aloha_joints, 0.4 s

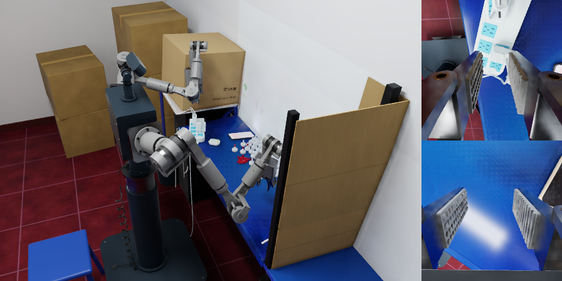R joints -64 82 114 -113 38 129 -15, 463 -310 111, 15 22 -96, 55 -83 -10, 43. L joints -2 113 -151 -100 84 141 -29, 387 394 217, -1 -10 -99, 100 -7 0, 24. Camera -269 -1451 1275, 31 76 -56, 93 -38 0
[-0.040, 1.966, -2.630, -1.749, 1.461, 2.469, -0.512, 0.29, -1.120, 1.439, 1.984, -1.972, 0.669, 2.252, -0.264, 0.54]

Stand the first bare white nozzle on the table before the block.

[-0.031, 1.979, -2.631, -1.696, 1.341, 2.478, -0.630, 0.28, -1.138, 1.456, 1.965, -1.980, 0.706, 2.196, -0.328, 0.56]
